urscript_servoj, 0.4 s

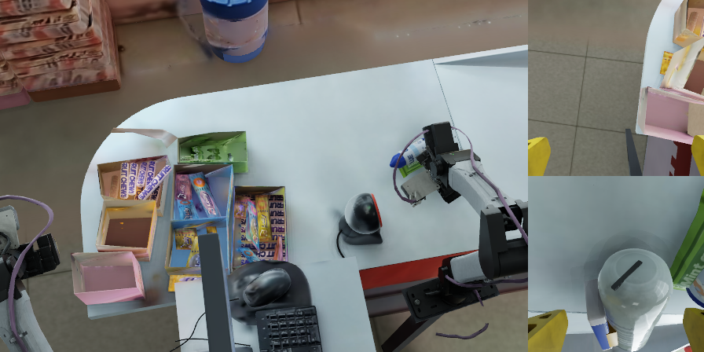R joints -7 79 41 -35 16 -114, 263 -481 55, 25 -31 -92, 95 27 16, 78. L joints 13 76 97 -83 5 12, 273 450 309, 48 2 -88, 0 -100 -2, 94. Camera -209 122 1504, 38 -12 -92, -31 -95 0
servoj([-0.1280, 1.3832, 0.7241, -0.6079, 0.2803, -1.9898]) # right
rq_move(45) # right
servoj([0.2333, 1.3326, 1.6900, -1.4424, 0.0889, 0.2126]) # left
rq_move(0) # left

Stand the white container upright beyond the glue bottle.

servoj([-0.1537, 1.4474, 0.6737, -0.4886, 0.2747, -2.0194]) # right
rq_move(46) # right
